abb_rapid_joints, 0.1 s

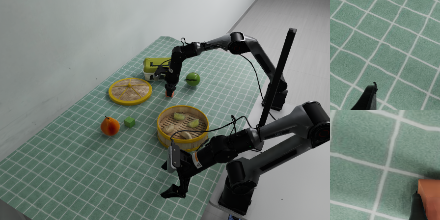R joints 23 133 -108 -1 61 9, 460 -110 19, 14 3 -99, 26 -97 0, 31. L joints 29 47 -13 -6 14 6, 201 407 103, 63 34 -70, 48 -88 0, 99. Camera -41 859 840, 36 -67 -65, -88 -48 1
T_ROB_R: MoveAbsJ [22.5,132.9,-107.7,-1.5,60.7,8.5], vmax, fine, tool0;
T_ROB_R: g_MoveTo 31.4;
T_ROB_L: MoveAbsJ [29.2,47.1,-13.2,-6.3,13.8,6.3], vmax, fine, tool0;
T_ROB_L: g_MoveTo 99.3;

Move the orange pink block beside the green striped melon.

T_ROB_R: MoveAbsJ [22.4,129.5,-106.3,-1.3,60.9,8.0], vmax, fine, tool0;
T_ROB_R: g_MoveTo 25.3;
T_ROB_L: g_MoveTo 99.7;
